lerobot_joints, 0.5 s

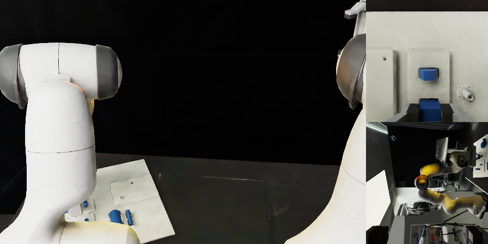R joints 7 6 -44 -95 67 32 17, 401 -310 615, -40 91 -11, 4 -10 -99, 78. L joints 4 25 13 -143 -26 167 -27, 421 409 37, 1 0 -100, 93 37 0, 20. Camera -387 31 880, 84 3 -54, 4 -100 0
{"right_j1.pos": 7.1, "right_j2.pos": 5.6, "right_j3.pos": -44.0, "right_j4.pos": -95.1, "right_j5.pos": 67.2, "right_j6.pos": 32.4, "right_j7.pos": 17.4, "right_grip.pos": 100, "left_j1.pos": 3.8, "left_j2.pos": 24.9, "left_j3.pos": 12.5, "left_j4.pos": -143.4, "left_j5.pos": -25.8, "left_j6.pos": 166.8, "left_j7.pos": -26.7, "left_grip.pos": 25}

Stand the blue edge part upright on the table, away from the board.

{"right_j1.pos": 7.1, "right_j2.pos": 5.6, "right_j3.pos": -44.0, "right_j4.pos": -95.1, "right_j5.pos": 67.2, "right_j6.pos": 32.4, "right_j7.pos": 17.4, "right_grip.pos": 100, "left_j1.pos": 0.9, "left_j2.pos": 21.9, "left_j3.pos": 15.7, "left_j4.pos": -144.7, "left_j5.pos": -23.7, "left_j6.pos": 164.9, "left_j7.pos": -28.3, "left_grip.pos": 15}
